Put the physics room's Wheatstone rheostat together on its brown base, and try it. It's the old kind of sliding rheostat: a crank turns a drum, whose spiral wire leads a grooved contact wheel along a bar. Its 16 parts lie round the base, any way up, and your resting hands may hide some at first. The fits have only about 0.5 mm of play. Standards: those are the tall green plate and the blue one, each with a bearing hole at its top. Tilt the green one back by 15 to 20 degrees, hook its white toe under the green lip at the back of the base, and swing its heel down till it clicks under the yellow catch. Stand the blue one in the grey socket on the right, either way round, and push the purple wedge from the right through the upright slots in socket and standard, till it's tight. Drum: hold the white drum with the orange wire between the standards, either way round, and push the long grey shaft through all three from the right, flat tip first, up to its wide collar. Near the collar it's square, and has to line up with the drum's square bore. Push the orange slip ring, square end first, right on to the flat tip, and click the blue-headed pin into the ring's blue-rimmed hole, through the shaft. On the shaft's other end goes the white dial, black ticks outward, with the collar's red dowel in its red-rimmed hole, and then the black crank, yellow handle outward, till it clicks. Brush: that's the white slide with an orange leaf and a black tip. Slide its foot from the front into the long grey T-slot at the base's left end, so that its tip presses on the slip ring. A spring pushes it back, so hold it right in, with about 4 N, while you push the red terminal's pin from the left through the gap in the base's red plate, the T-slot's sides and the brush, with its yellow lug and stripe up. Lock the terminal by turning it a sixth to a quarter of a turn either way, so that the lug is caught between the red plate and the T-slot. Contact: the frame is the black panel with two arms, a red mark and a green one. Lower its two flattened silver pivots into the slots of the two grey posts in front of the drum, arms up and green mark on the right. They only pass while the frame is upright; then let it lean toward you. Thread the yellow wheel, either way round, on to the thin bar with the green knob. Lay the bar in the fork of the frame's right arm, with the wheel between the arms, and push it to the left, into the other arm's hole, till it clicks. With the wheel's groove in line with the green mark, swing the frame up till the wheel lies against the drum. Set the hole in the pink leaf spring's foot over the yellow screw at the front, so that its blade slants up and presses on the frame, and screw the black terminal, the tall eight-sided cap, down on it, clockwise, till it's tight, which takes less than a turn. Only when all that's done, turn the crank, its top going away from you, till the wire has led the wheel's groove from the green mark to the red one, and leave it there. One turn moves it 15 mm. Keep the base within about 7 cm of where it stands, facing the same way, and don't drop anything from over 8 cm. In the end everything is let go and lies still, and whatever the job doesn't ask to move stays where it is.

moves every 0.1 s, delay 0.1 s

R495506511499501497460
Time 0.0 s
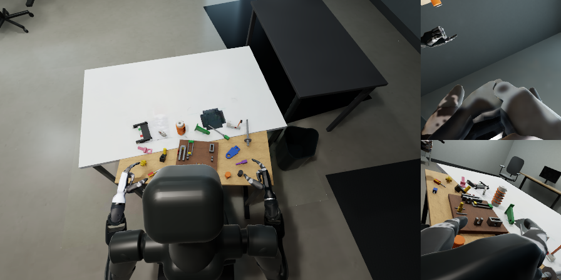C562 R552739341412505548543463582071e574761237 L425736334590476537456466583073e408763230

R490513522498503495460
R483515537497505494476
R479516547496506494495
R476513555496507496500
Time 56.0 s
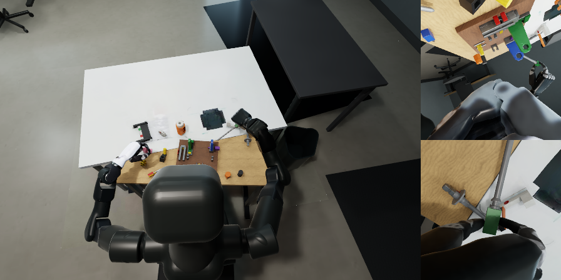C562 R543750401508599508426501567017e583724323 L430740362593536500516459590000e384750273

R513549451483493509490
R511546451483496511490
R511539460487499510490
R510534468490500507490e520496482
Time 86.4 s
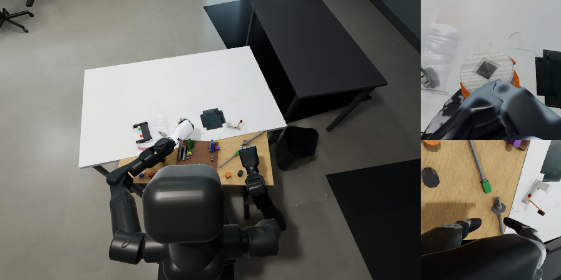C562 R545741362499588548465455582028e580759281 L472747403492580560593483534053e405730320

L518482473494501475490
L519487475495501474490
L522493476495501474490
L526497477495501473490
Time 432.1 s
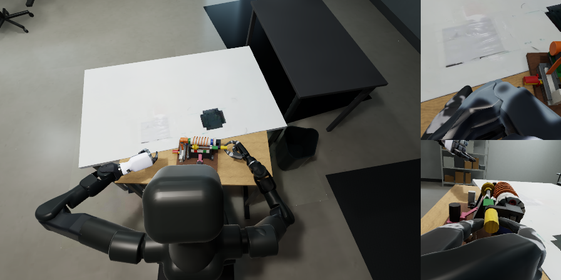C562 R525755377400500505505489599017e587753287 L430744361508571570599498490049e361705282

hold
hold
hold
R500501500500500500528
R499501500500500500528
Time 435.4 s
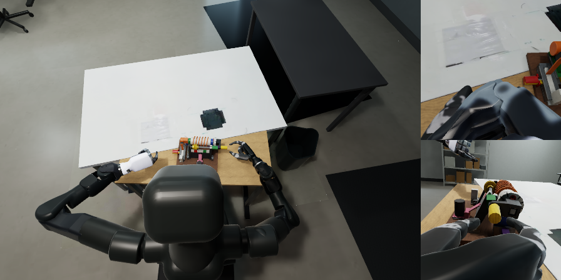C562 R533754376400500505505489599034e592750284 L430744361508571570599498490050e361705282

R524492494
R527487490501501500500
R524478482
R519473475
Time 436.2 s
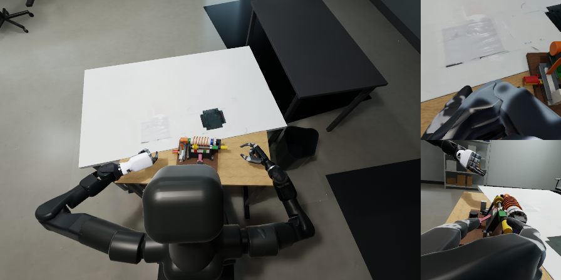C562 R546740364400499505505488599034e603744273 L430744361508571570599498490050e361705282

R502496491
R502499497
hold
hold
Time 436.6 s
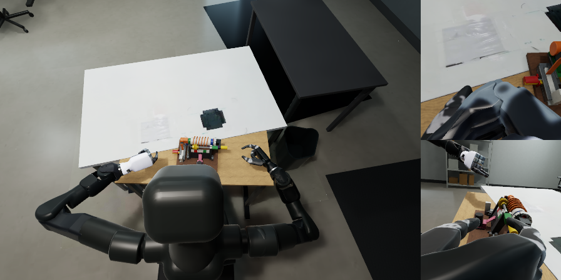C562 R546739362400500504504488599034e605742271 L430744361508571570599498490050e361705282

hold
hold
hold
hold
hold
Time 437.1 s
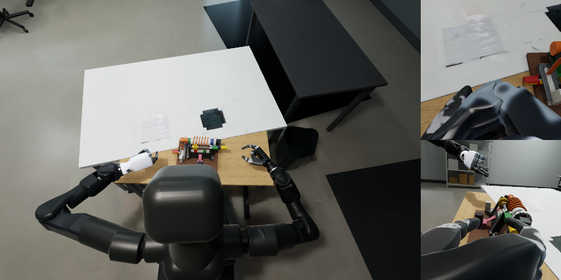C562 R546739362400500504504489599034e606742271 L430744361508571570599498490050e361705282

hold
hold
hold
hold
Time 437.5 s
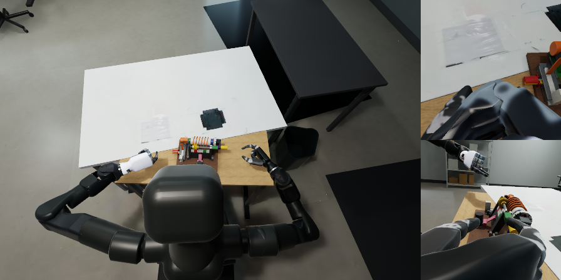C562 R546739362400500504504489599034e606742271 L430744361508571570599498490050e361705282

hold
hold
hold
hold
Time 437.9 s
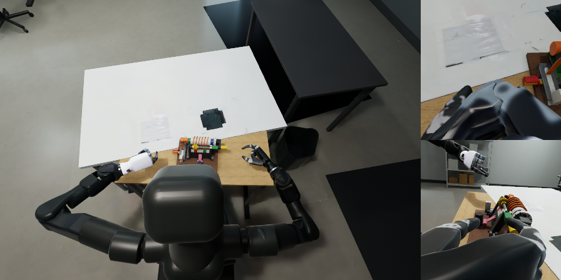C562 R546739362400500504504489599034e606742271 L430744361508571570599498490050e361705282

done
